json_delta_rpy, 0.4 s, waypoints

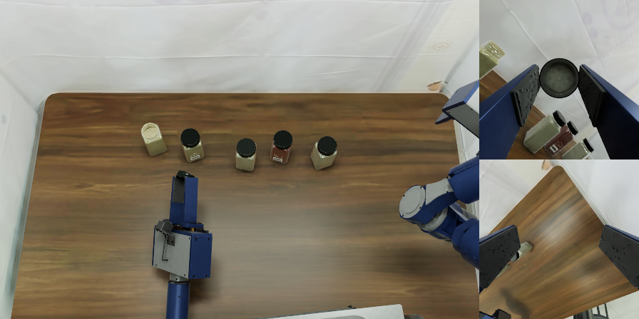R 385 -401 265, 26 0 -97, -67 -72 -18, 86. L 375 112 152, 95 -15 28, -32 -55 77, 40. Camera 64 37 1205, 32 -3 -95, -10 -99 0

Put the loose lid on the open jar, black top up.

{"right": {"position": {"x": 80.6, "y": 106.8, "z": -39.8}, "rotation": {"roll": 8.0, "pitch": -0.3, "yaw": 19.1}}, "left": {"rotation": {"roll": 0.0, "pitch": 0.1, "yaw": 0.1}, "grip": 0.00}}
